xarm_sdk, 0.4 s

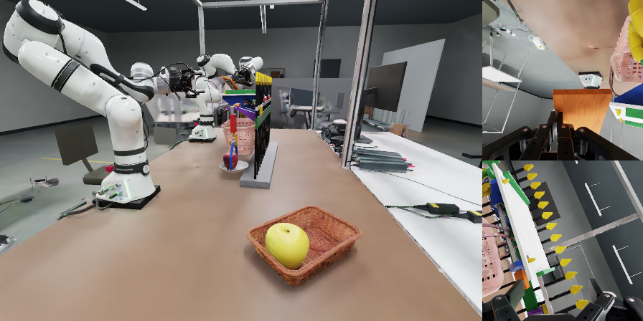R 190 -122 467, 97 24 6, 3 -34 94, 88. L 246 342 467, -52 -73 -45, 85 -48 -22, 6. Camera 556 -1301 454, -14 94 -32, 99 14 0
right.set_servo_cartesian([190.0, -122.3, 466.9, 86.3, -19.9, 105.3])
right.set_gripper_position(848)
left.set_servo_cartesian([245.6, 342.2, 466.7, -154.3, 60.1, 83.4])
left.set_gripper_position(58)

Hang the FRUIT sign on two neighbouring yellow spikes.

right.set_servo_cartesian([184.0, -113.5, 493.2, 82.3, -10.3, 111.9])
right.set_gripper_position(850)
left.set_servo_cartesian([236.4, 283.5, 480.4, -133.4, 56.3, 106.8])
left.set_gripper_position(1)
